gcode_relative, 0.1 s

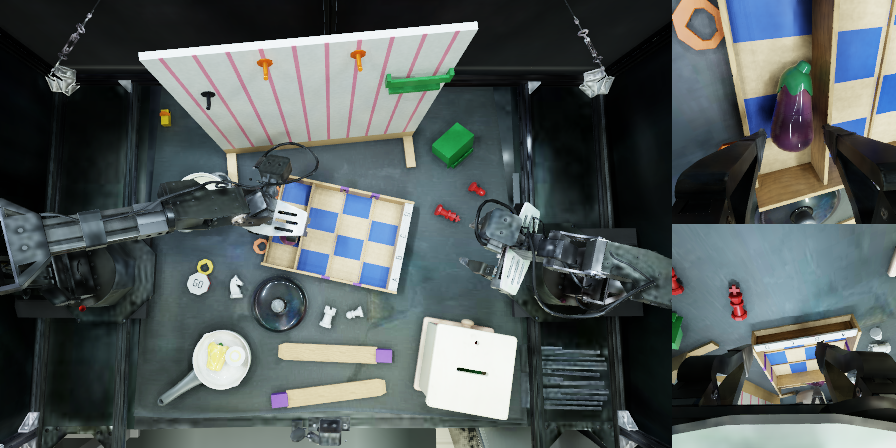R 55 -265 132, 15 54 -83, -92 37 8, 59. L 89 90 50, -5 -25 -97, -21 -94 25, 41. Camera 15 -2 855, 11 -1 -99, 0 -100 1

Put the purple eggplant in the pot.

T2 G91 G1 X-0.1 Y0.1 Z-2.8 A0.0 B0.0 C0.0 S40.8
